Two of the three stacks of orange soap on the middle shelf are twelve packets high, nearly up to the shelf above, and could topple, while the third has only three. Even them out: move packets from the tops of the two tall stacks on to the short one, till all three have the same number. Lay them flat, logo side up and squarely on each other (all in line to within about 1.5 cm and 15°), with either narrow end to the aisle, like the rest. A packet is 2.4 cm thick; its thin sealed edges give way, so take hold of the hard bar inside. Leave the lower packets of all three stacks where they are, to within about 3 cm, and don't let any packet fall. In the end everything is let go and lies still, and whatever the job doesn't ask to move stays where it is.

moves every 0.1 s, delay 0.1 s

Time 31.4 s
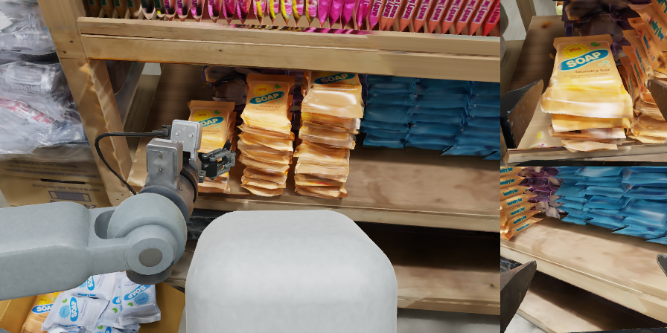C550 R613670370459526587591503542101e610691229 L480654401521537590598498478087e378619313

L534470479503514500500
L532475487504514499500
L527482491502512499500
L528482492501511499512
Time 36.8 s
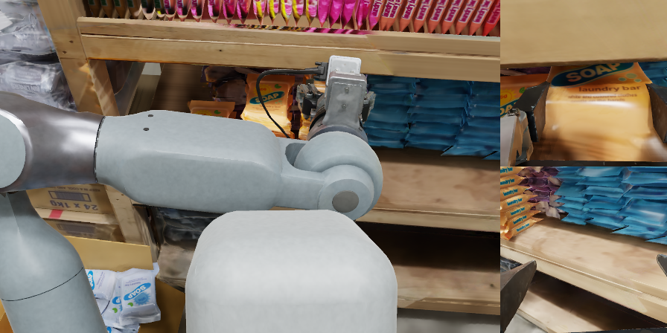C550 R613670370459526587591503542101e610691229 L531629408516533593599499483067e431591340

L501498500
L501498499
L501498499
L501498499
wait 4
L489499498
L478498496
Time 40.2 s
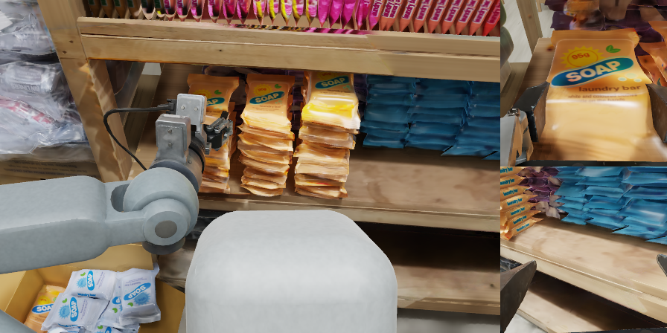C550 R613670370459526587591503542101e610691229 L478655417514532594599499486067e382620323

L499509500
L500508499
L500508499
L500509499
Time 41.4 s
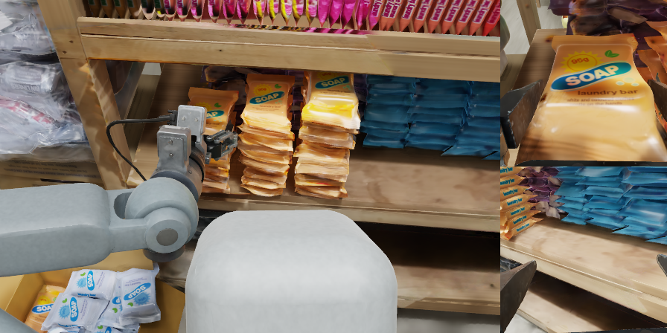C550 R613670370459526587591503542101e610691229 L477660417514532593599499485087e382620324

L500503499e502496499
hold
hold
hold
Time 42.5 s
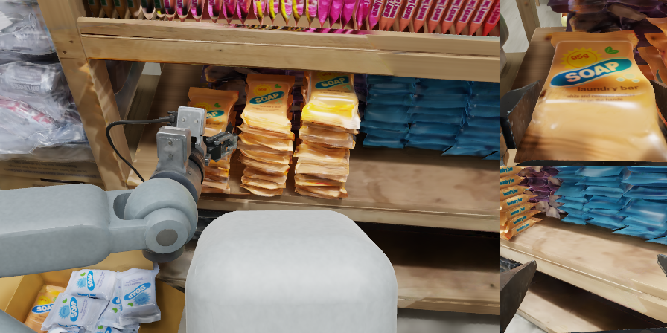C550 R613670370459526587591503542101e610691229 L477661416515534593599499485087e382619322

L505457490504502499500
L511449485504503499500
L524448483506504499500
L535452483506504499500
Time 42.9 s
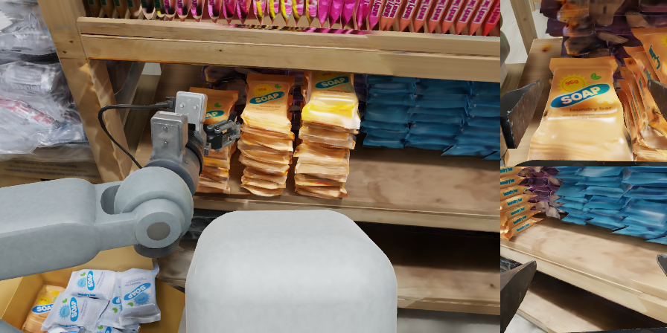C550 R613670370459526587591503542101e610691229 L482643411519530594598498481087e383614319

L538467486505504499500
L534475491505503499500
L532484492504502500500
L522487495503502500500
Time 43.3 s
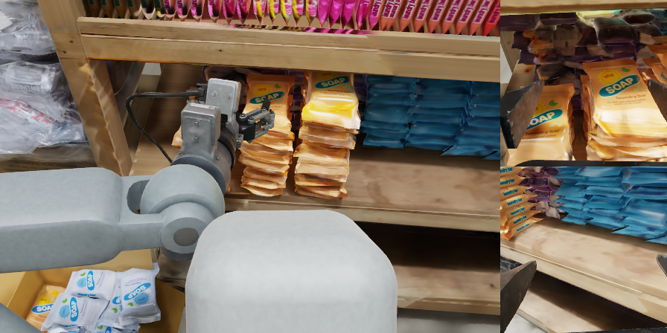C550 R613670370459526587591503542101e610691229 L495634406523525594597499477087e391606321

L524490496503502499500
L530490495503502498500
L536490494504503499500
L524493497502502500500
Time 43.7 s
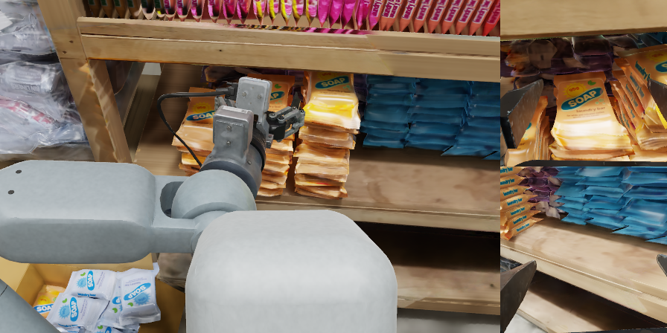C550 R613670370459526587591503542101e610691229 L508630404527519595596498473087e401599326

L525497497502502500500e520493513
L529497498503502499500e525492515
L531499497502503499500
L524498498
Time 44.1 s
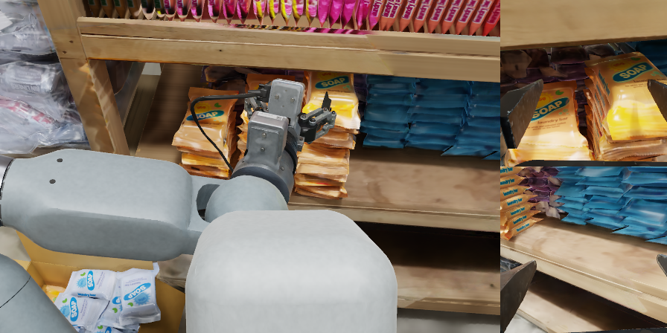C550 R613670370459526587591503542101e610691229 L519629403530516594595499470087e410594330

L514498499501501499500
L512500500
L512502500501501500500
L512502500
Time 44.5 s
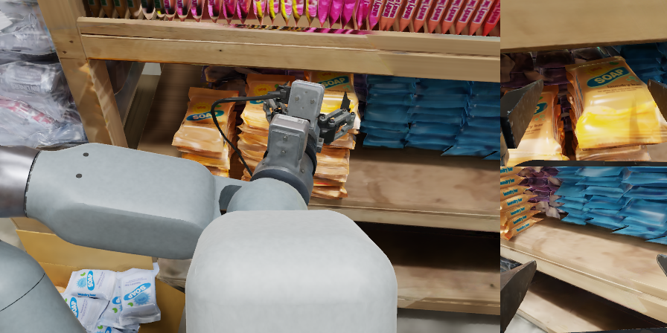C550 R613670370459526587591503542101e610691229 L525628403531514594595499469087e416592333

L509502500
L507502501501500500500
L506501501
L505502501e506496498
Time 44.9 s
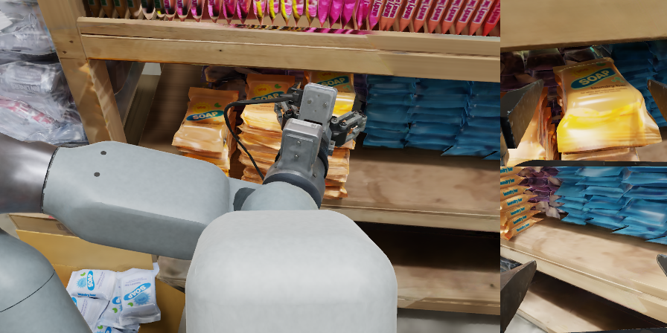C550 R613670370459526587591503542101e610691229 L528629403532513594595500468087e420591334

L505501500500501499500e506496497
L505500500
L504501500
L503500500
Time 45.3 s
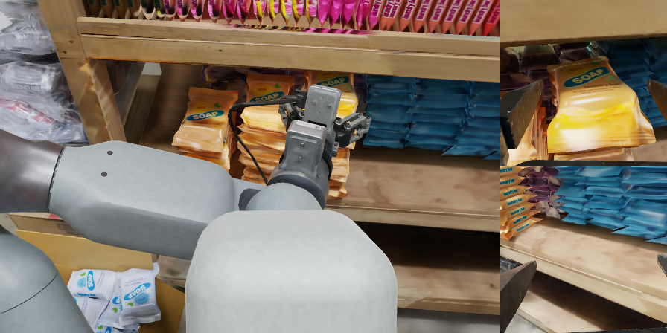C550 R613670370459526587591503542101e610691229 L530630403533513594594499467087e421590333

hold
hold
hold
L501506505497496501512
L501512509493492503512
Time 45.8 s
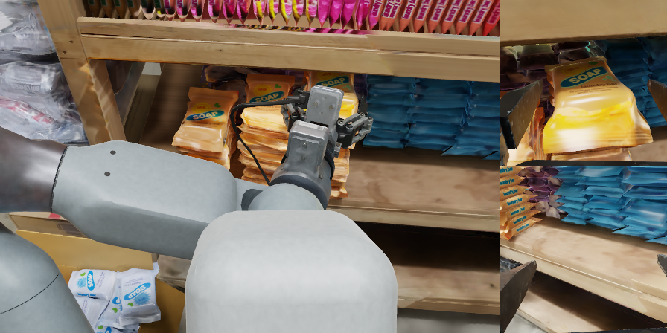C550 R613670370459526587591503542101e610691229 L530631403530515594595499470090e424590334

L503513511491491503509
L504509510493492501500
L503507508495494500500
L502507506495495500500
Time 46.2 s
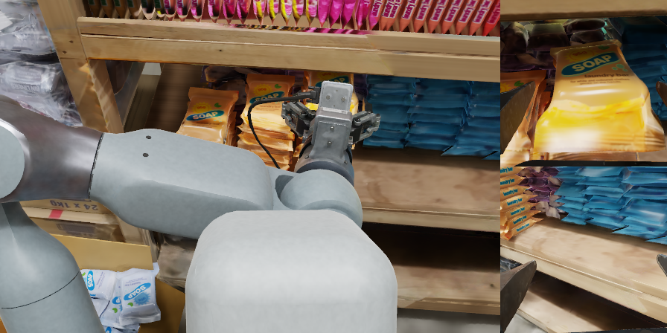C550 R613670370459526587591503542101e610691229 L531636407519525595598499481099e432589337

L502506505495496501500e510505511
L502503503498498501500e505506510
L502501501499500500460
L501501499499500500460
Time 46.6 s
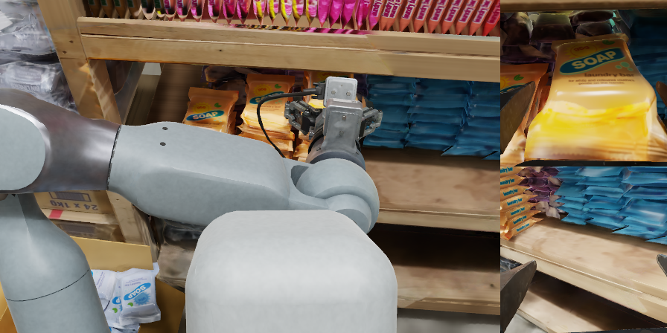C550 R613670370459526587591503542101e610691229 L531637409515529594599499485090e435590339

L501500500500500499460
L501500500500500499480
L501501500500500500484
L501501500500500500484
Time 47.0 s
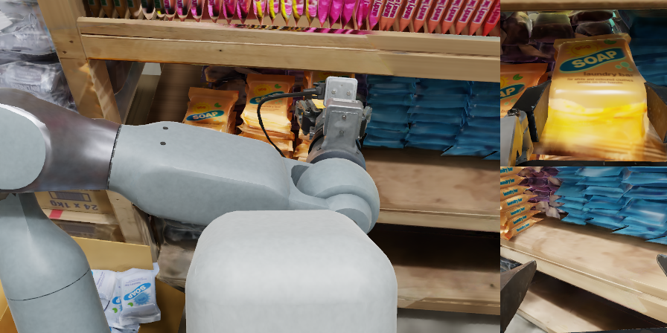C550 R613670370459526587591503542101e610691229 L531637409515529594599499485067e435590339

L501501500500500500484
L500500500
L500494499
L500488499
L500489500
L499493501
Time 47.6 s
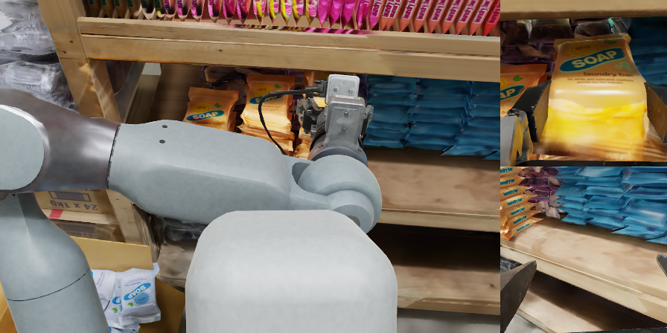C550 R613670370459526587591503542101e610691229 L531635408515530594599499485067e434590339

L499497500
L499497500
L499497500
L499497500
L500498500
hold
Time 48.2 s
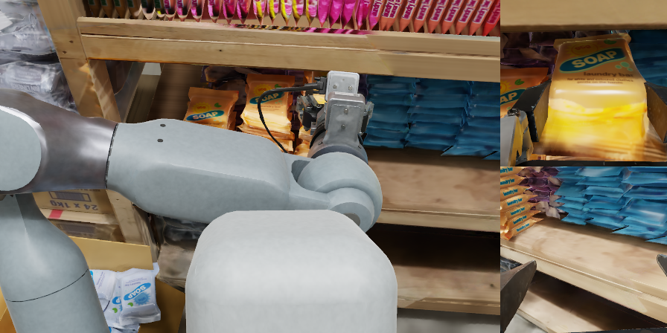C550 R613670370459526587591503542101e610691229 L531635409515530594599498485067e433590339

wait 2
L488498501
L477496503
L468497505
L465500505
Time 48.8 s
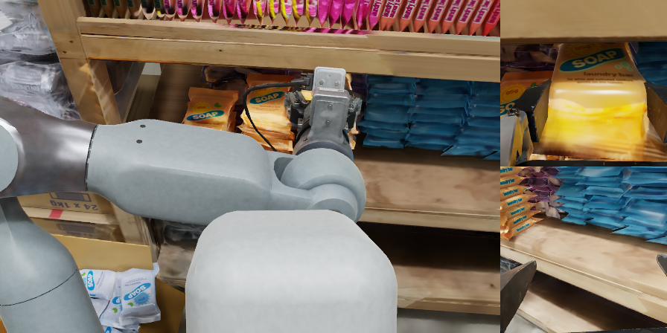C550 R613670370459526587591503542101e610691229 L523633409515529595599498485067e426591337

L463502504
L477502502
L477505503
L470506504
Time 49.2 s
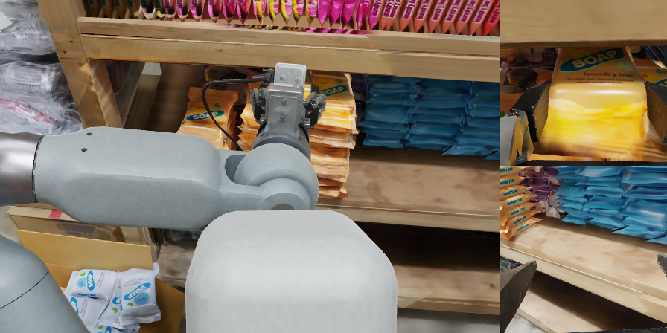C550 R613670370459526587591503542101e610691229 L512633411515529595599499484067e412595333

L462508505
L476507502
L476509503500499500490e479509489
L471510504e473513486
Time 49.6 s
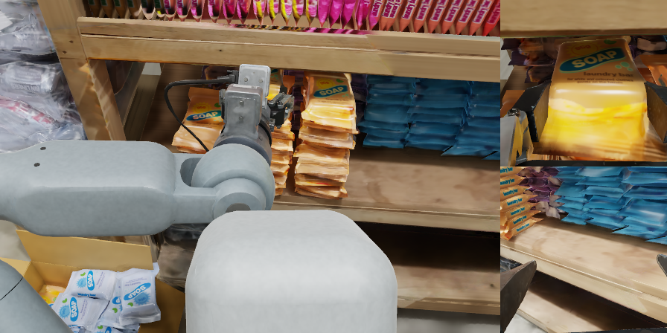C550 R613670370459526587591503542101e610691229 L500635412515528595599498485067e401601329

L464512505
L476510502
L477514502
L474519503
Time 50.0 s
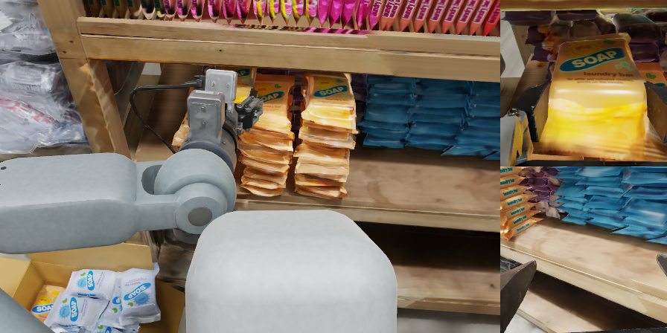C550 R613670370459526587591503542101e610691229 L488638413514528595599499485067e391608324

L471523504
L481518502
L489519501
L493520500
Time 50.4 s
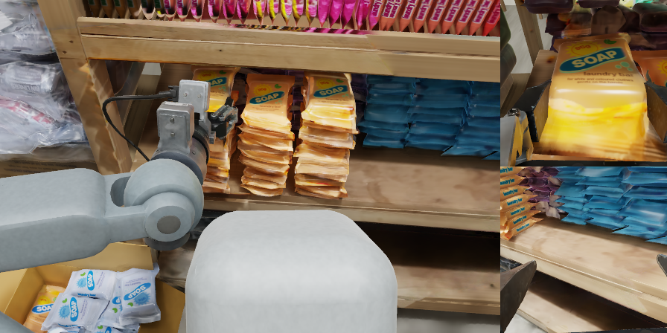C550 R613670370459526587591503542101e610691229 L479644415514527595599499486067e383615320

L494522500
L496517500
L496514500498500500490e498501496
L498509500e499498496
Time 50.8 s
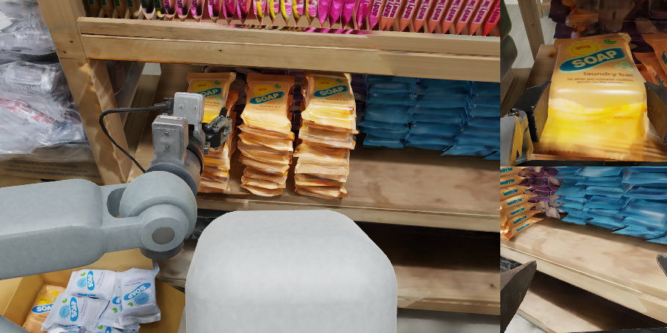C550 R613670370459526587591503542101e610691229 L477650414514529595599499486067e382617320

L499506500
L500507500
L500509500
L500509500
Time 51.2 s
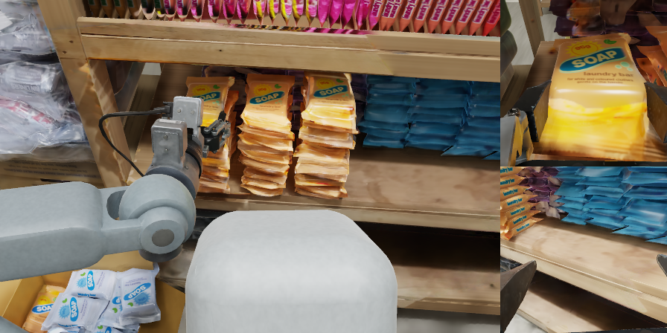C550 R613670370459526587591503542101e610691229 L477652415514529595599499486067e382617320

L501509500
L501509500
L500507499499501500522
L500505499499500500522
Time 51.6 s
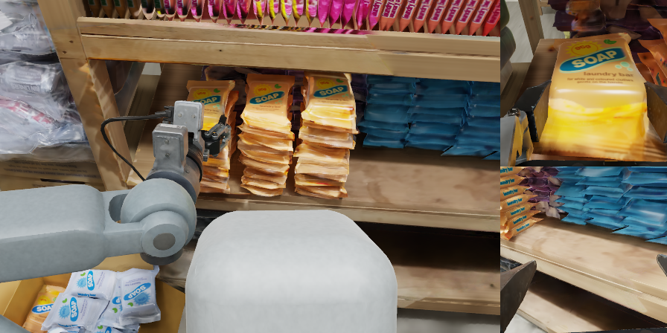C550 R613670370459526587591503542101e610691229 L477654415514529595599499485069e382617320

L500503500499500500518e502496498
L501503500499500500506
L499502500
L499503500
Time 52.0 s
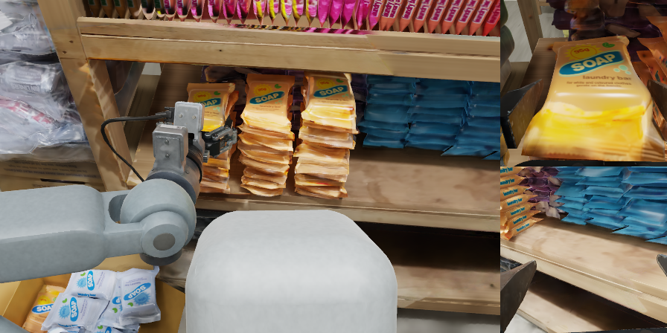C550 R613670370459526587591503542101e610691229 L477654415514529595599499486087e382617320

L500502500
hold
hold
hold
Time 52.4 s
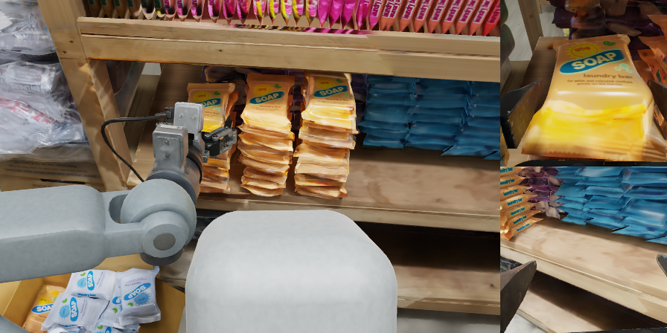C550 R613670370459526587591503542101e610691229 L477655415514530594599498486087e382616319

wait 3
L500490496
L499480492
L505465486
L510459482501501500500
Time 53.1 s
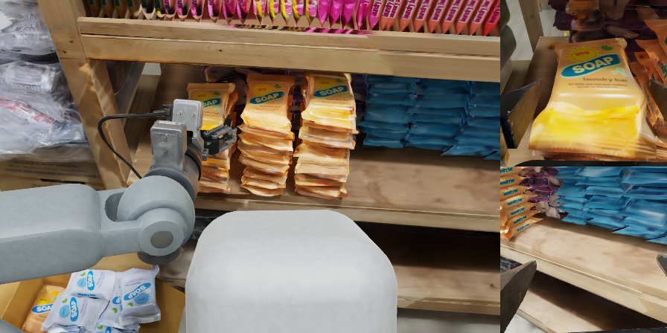C550 R613670370459526587591503542101e610691229 L477649411514532594599498486087e383614318

L522464484
L528474487502502500500
L528482489
L528486493500502500500
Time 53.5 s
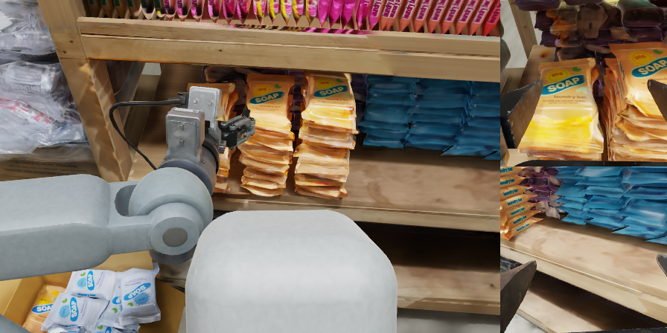C550 R613670370459526587591503542101e610691229 L487639405516531594599499484087e389605318

L533490495
L536491495500502500500
L523494497
L523496499e518494516
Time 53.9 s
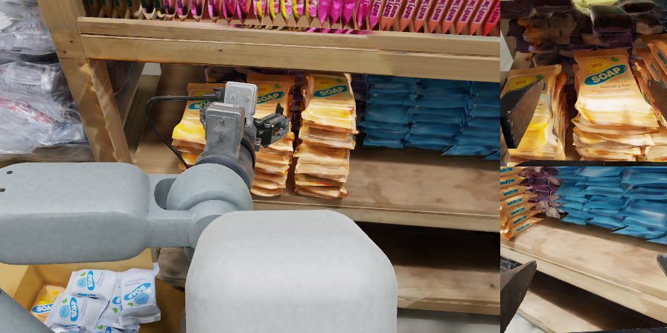C550 R613670370459526587591503542101e610691229 L500636404518531593598499481087e400597323

L531498499499501500500e526492522
L539498498499503500500
L523497499
L523498500
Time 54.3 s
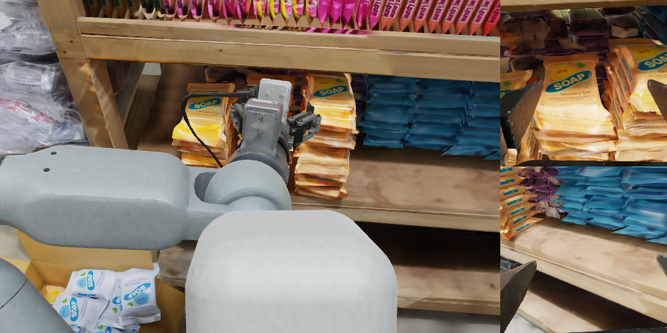C550 R613670370459526587591503542101e610691229 L511635403520532593598499479087e410594329

L528499502499501500500
L529499501e524499518
L522498502e519502518
L515500501
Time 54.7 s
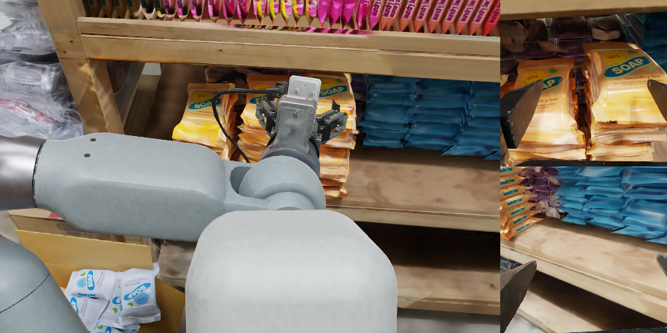C550 R613670370459526587591503542101e610691229 L522635404521533592598499478087e419592333

L511500501
L511501501
L512501501
L509501501
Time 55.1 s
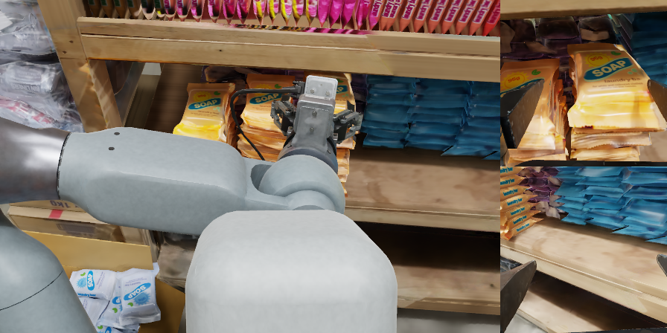C550 R613670370459526587591503542101e610691229 L526635404521533592598499478087e423591336

L507501501e505505509
L506501501e504506510
L507501500
L506500500
